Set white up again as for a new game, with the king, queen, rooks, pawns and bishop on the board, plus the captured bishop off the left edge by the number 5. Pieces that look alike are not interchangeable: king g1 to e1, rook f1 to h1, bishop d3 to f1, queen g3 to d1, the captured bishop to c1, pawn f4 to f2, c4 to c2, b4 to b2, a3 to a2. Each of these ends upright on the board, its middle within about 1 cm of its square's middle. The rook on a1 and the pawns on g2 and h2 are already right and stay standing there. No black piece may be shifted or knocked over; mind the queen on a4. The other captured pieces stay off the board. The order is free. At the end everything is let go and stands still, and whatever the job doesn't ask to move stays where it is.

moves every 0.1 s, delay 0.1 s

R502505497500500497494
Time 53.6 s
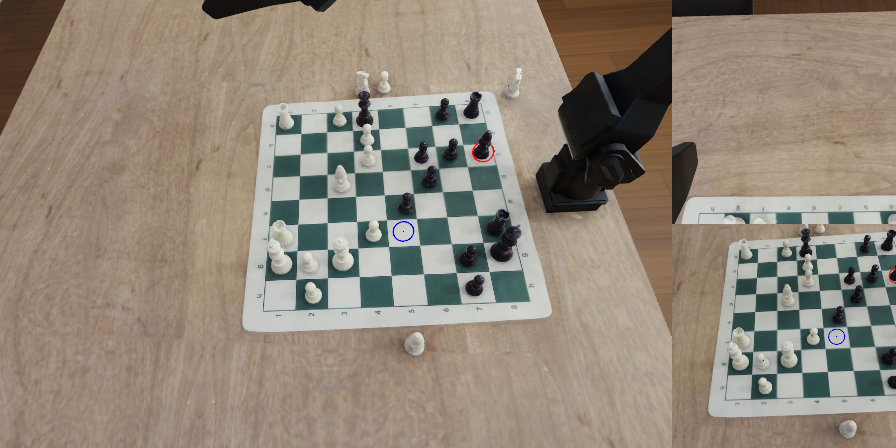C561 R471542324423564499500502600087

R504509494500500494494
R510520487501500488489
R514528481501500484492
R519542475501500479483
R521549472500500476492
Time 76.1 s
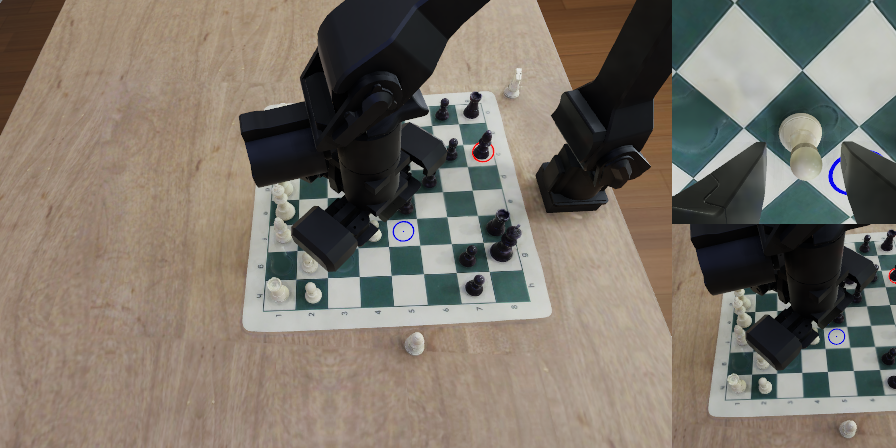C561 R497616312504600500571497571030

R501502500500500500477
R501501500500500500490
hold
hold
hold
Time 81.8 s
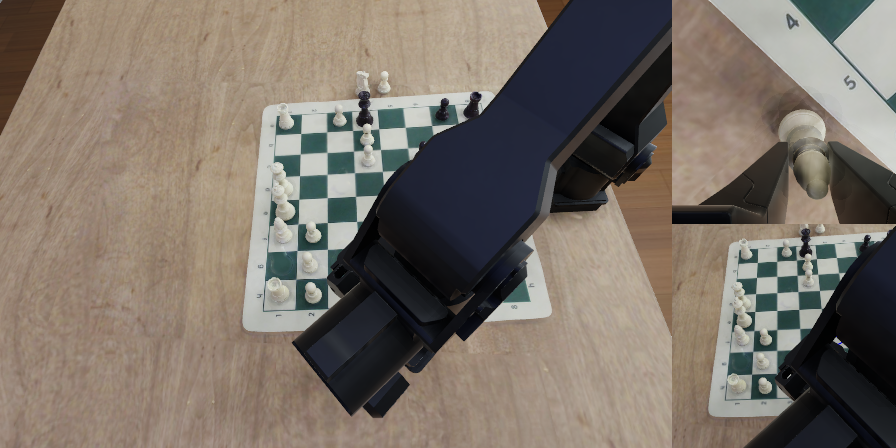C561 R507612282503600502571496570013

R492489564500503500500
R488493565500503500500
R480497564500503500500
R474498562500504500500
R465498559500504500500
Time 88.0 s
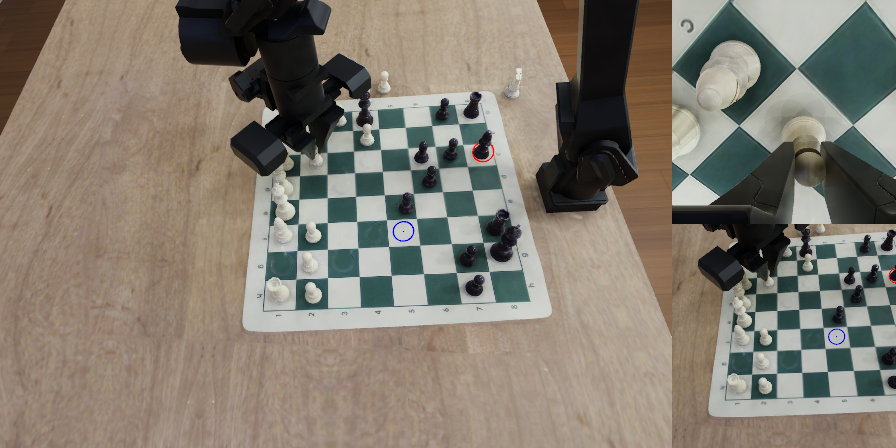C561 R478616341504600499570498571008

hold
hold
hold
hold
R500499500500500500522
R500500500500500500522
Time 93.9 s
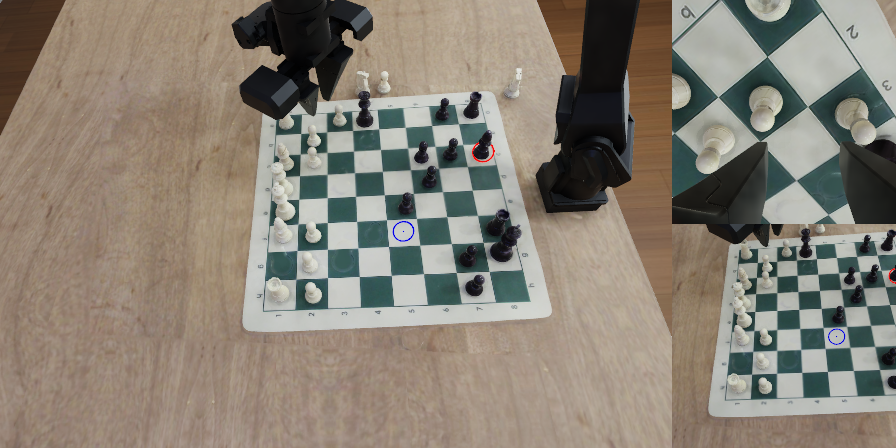C561 R484606357504600498556500583029

R513510512500491500500
R504507504500496500500
R502502502
hold
hold
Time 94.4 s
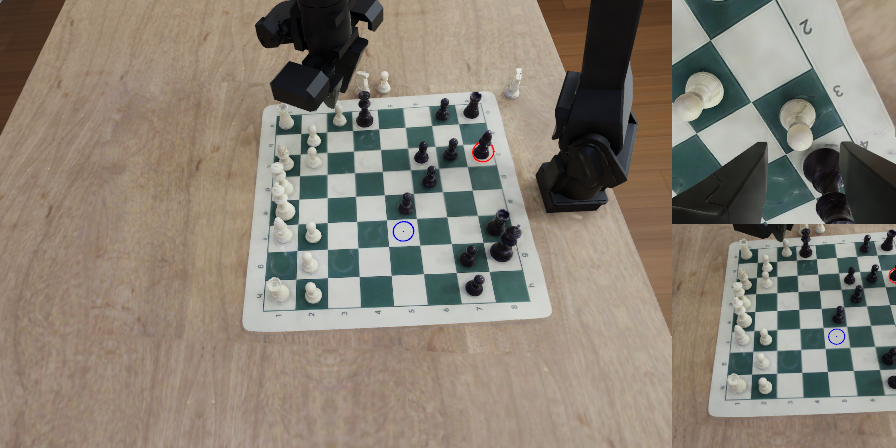C561 R487609360503600498549500587029

hold
R500506499
R501513499
R501516499
R501516499
R500512500
R500507500
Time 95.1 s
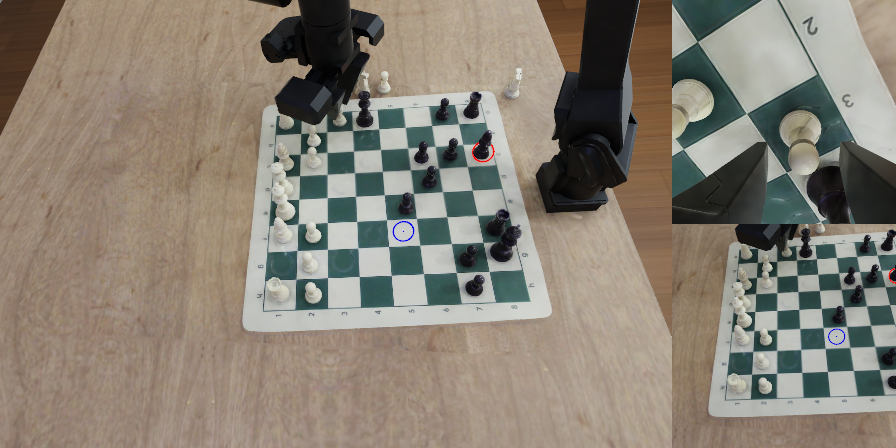C561 R487615360503600498549500587029

R500503500500500500478
R501502499500500500478
R501501500500500500490
hold
hold
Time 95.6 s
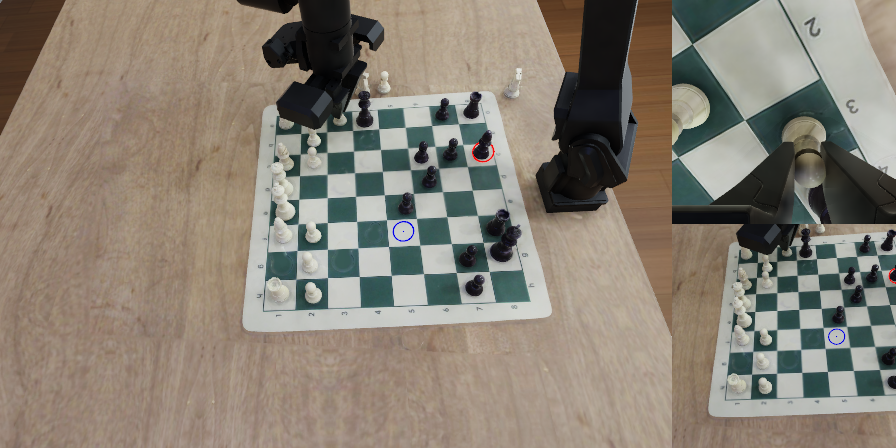C561 R487616360503600498550500587008

hold
R498493500500502500500
R496486500500504500500
R483486501500510500500
R471490500500516500500
R475502500500516500500
R485511500500513500500
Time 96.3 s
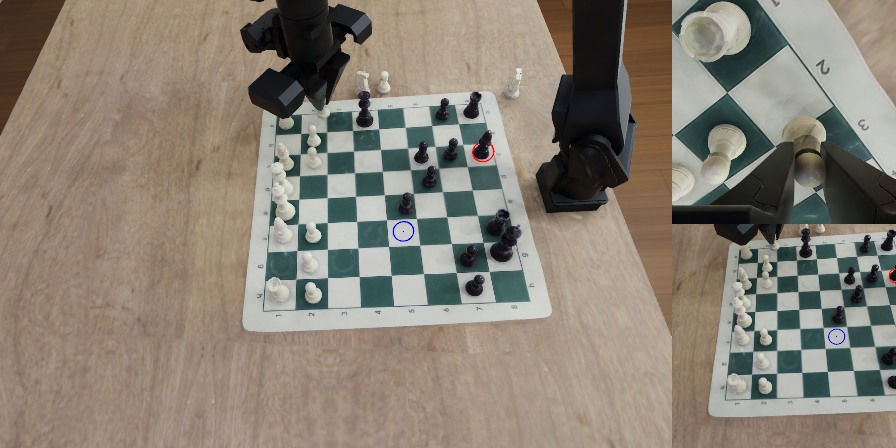C561 R479612360503600498565499576008

R494512501500507500500
R497507501500504501500
R499503501
hold
hold
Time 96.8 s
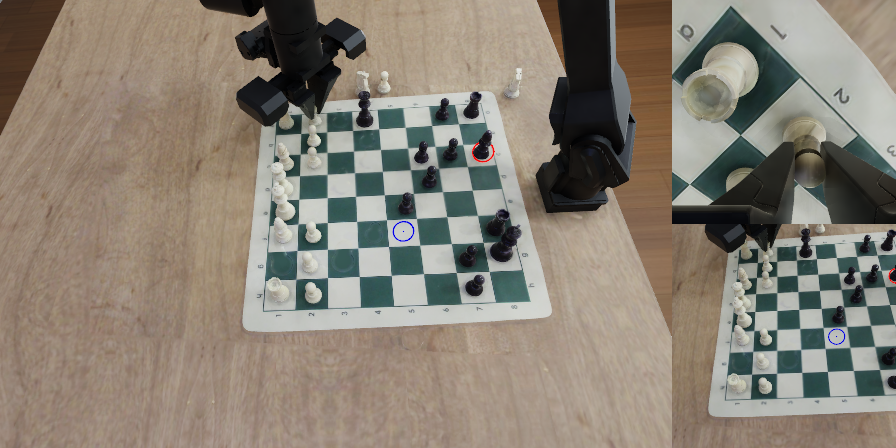C561 R478616360504600498570499571008

hold
R500499500500500500522
R500499500500500500522
R500499500500500500513
hold
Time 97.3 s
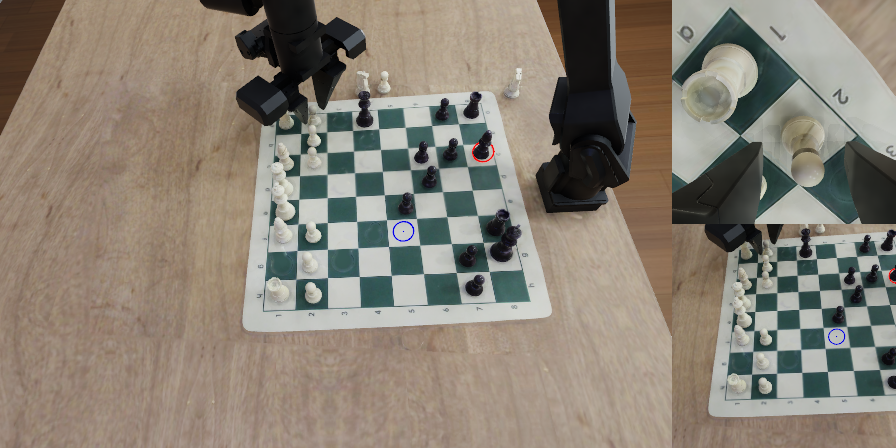C561 R478616360504600498570499571030

R500493500
R500487500
R502471500
R504458500
R509451501500500500521
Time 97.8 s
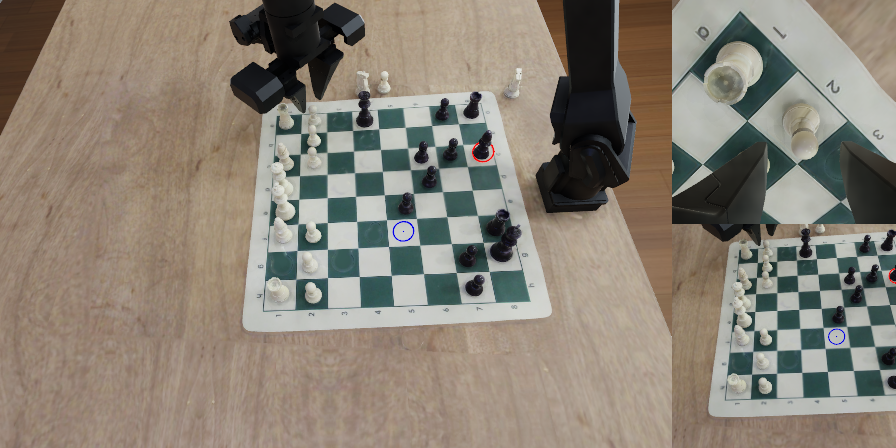C561 R478606361503600498571499571029

R514452501500500500521
R514468500500500500514
R513483500
R508495500
R504499500
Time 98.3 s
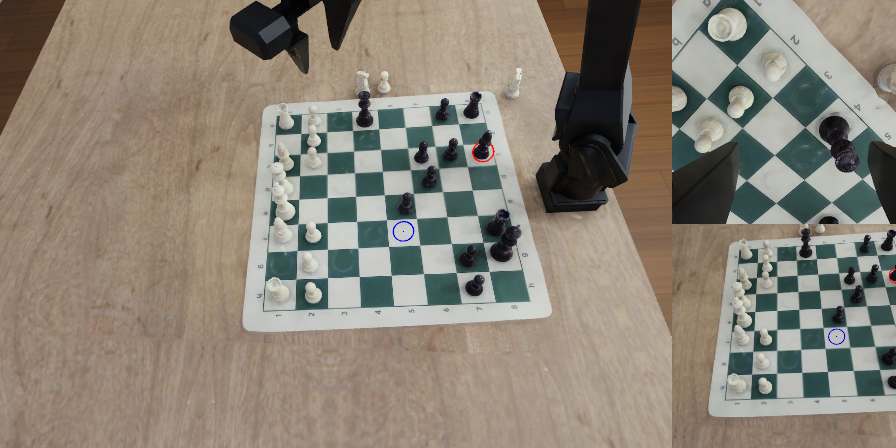C561 R483592361504600498571499571052

hold
hold
hold
hold
hold
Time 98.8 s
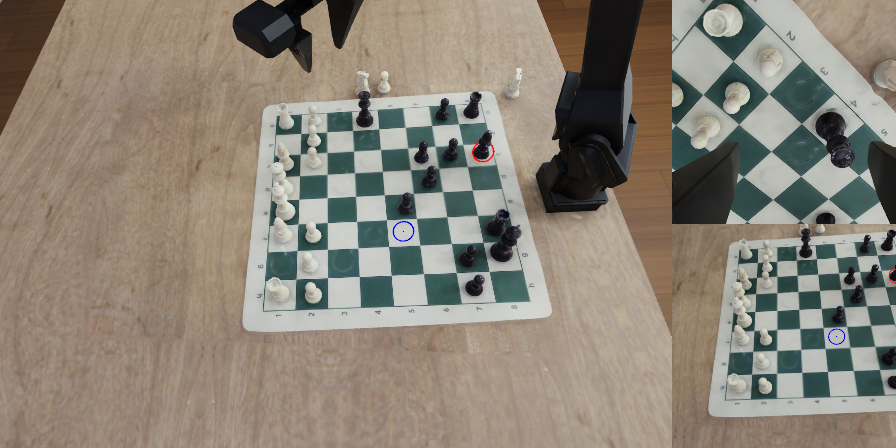C561 R484592361504600498571499571052

hold
hold
hold
hold
hold
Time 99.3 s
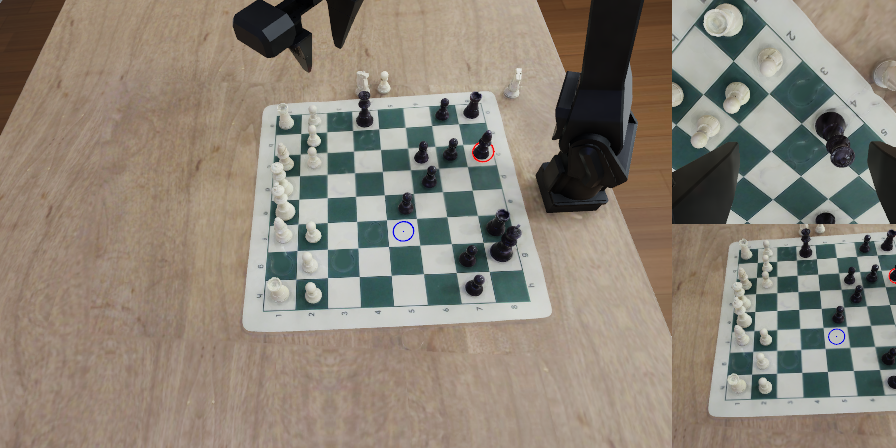C561 R484592361504600498571499571052

hold
hold
hold
hold
hold
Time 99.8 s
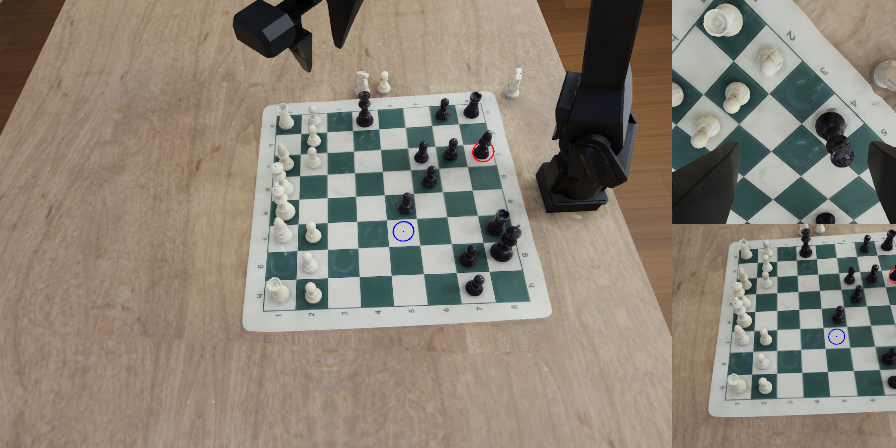C561 R484592361504600498571499571052

done
